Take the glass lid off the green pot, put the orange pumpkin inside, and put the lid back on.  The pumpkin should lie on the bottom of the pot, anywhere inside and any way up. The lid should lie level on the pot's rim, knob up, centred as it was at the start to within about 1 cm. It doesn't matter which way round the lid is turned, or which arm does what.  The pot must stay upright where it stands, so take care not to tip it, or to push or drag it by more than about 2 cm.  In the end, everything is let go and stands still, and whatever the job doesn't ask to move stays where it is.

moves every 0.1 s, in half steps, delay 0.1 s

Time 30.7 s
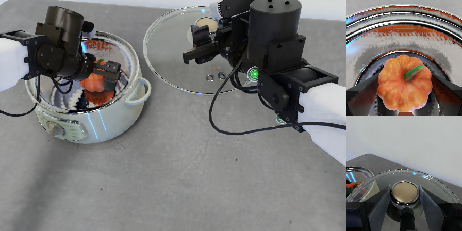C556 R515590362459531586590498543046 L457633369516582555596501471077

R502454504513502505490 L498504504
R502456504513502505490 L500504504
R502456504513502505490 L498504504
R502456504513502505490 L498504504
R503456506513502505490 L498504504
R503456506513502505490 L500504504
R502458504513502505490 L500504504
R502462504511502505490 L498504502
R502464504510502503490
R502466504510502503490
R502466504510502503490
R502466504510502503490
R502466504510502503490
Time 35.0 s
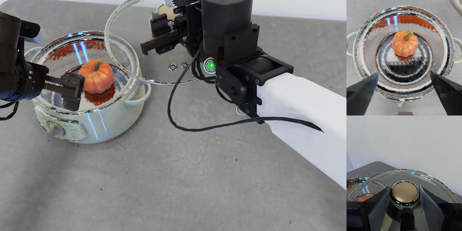C556 R495584363454525585587497548046 L447609339517578560596501471086

R446510500496494498490 L490474461512500495500
R442508504498494498490 L487476447514500495500
R430508503498492498490 L481474434514500497500
R446510500498492498490 L490474459512500497500
R443510498498494498490 L490478461510502497500
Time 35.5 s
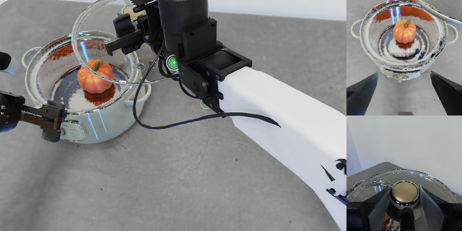C556 R480584363448525582584497554046 L443607326519575563596501471086

R436508503498494498490 L487482449510500497500
R424508502498492498490 L484480439512500497500
R417514498496490498490 L487480455510500497500
R419516498496490498490 L491482471510500497500
R425518498496492496490 L496484480508500497500
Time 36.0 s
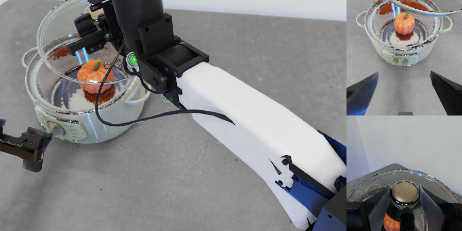C556 R464584363443525578581498559046 L439607314519573566596501471086

R456516499498494496490 L499482488508500497500
R468526499 L500482498508500497500
R470530505498498496490 L502482502508500497500
R468532503 L502482502508500497500
R468532497496496496490 L502480502508500497500
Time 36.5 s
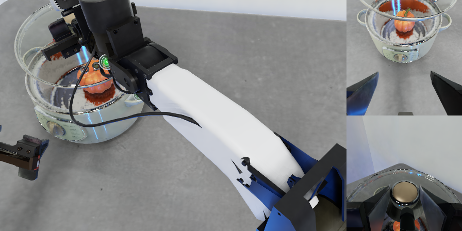C556 R454586364441526576578497562046 L438607312519573566596501471086

R478522498 L502480502508500497500
R490522499 L502480502508502497500
R496522500 L502480502508502497500
R496524500 L502480502508500497500
R494522501498498498490 L504480502508500497500
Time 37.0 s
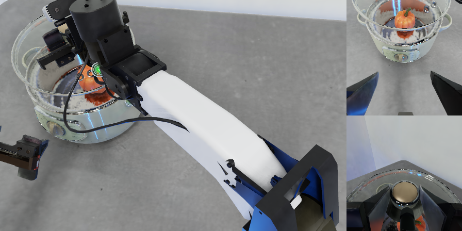C556 R450592363440529575578497563046 L438607312519573566596501471086

R494518501 L502480504508500497500
R494520501 L502480504508500497500
R494520501 L504480502508500497500
R494518501 L504480502508500497500
R494514501 L502480504508500497500
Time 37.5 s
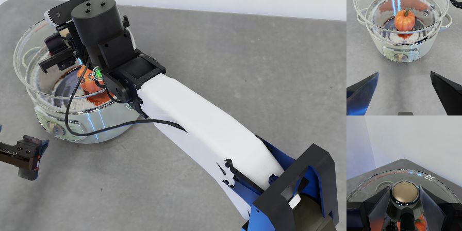C556 R450594363440529575578497563046 L438607312519573566596501471086

R494512501 L502480504508500497500
R494512501 L502478502508500497500
R496512500 L502478502508500497500
R496510500 L502478504510500497500
R496510500 L502478504510500497500
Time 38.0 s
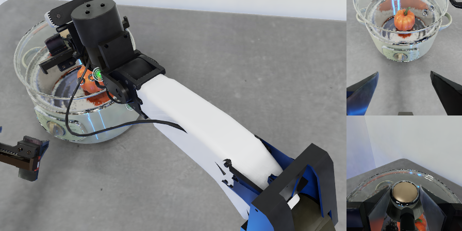C556 R450594363440529575577497563046 L438607311519573565596501471086

R496510500 L502478504510500497500
R496510500 L502480504508500497500
R496510500 L502478504508500497500
R496510500 L502478504510500497500
R496510500 L504478504510500497500
R496508500 L504478504510500497500
R498506500 L502480504508500497500
L502480504508500497500
L502480504508500497500
L502478504508500497500
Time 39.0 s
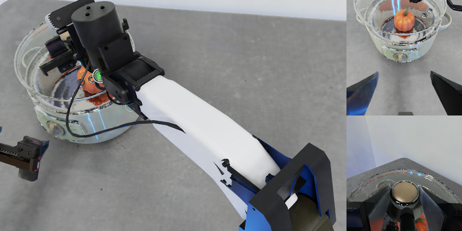C556 R450596363440530574577497564046 L438607311519573565596501471086

L502478504510500497500
L502478504510500497500
L502478504510500497500
L502478504508500497500
L502478504508500497500
L502478504508500497500
L502478504510500497500
L504478504510502497500
L503482506508500497500
L502486504506500497500
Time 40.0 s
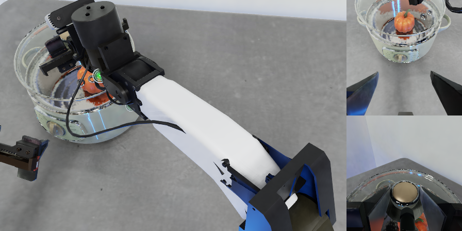C556 R450596363440530574577497564046 L438606311519572566596501471086

L502484504506500497500
R500514500498500498490 L502484504506500497500
R500530498495500494490 L502486504506500497500
R498542498493500495490 L502486504506500497500
R498546498491500493490 L502486504506500497500
R500538498493500495490 L502486504506500497500
R500530498 L500486504506500497500
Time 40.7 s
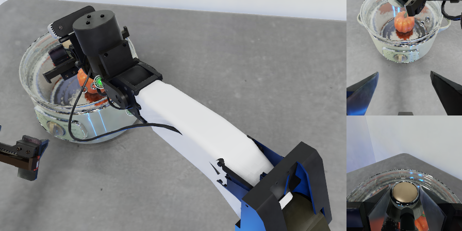C556 R450602363441534573577497564046 L438606311519572566596501471086

R500524498 L500488504
R500522500 L502490502
R500522500 L502492502
R500528498496500496490 L502494500
R500526496496500496490 L502494500
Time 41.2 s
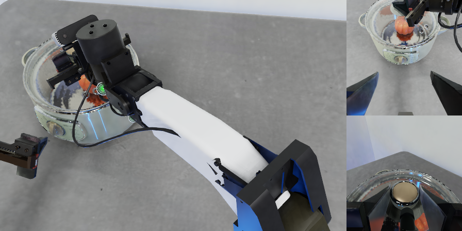C556 R450605363441533573577497564046 L438605312520571567596501471086

R500526496495500494490 L502494500
R500526496493500495521 L500496500
R500526496493500495521 L500496500
R501528494493500495516 L502496500
R503550492487500489500 L502496500
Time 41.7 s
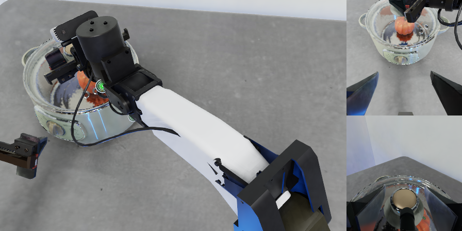C556 R449601364440528575577497564064 L438605312520571568596501471086

R503556492485500487500 L502496500
R503556490485500487500 L502496500
R503560490485500487500 L502496500
R512540481485500487517 L502496502
R521520470484500486517
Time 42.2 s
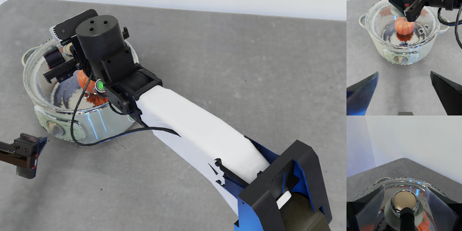C556 R449601364439528575577497564069 L438605312520571568596501471086

R537500450484500486513
R550498435482500484506
R539518448482500484500
R523542469482500486500
R514562480482500484500
